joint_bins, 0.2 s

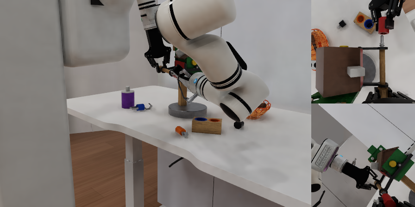R joints -5 112 -108 -49 -42 -77 -272, 280 -63 162, 46 89 1, 63 -31 -71, 22. L joints -54 -109 108 98 138 107 -126, 347 69 169, 23 -9 -97, -87 42 -24, 20. Camera -362 -607 282, 69 68 -24, 70 -71 0

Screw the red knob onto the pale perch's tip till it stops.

128 128 128 128 128 128 128 0 126 132 133 128 123 124 124 0
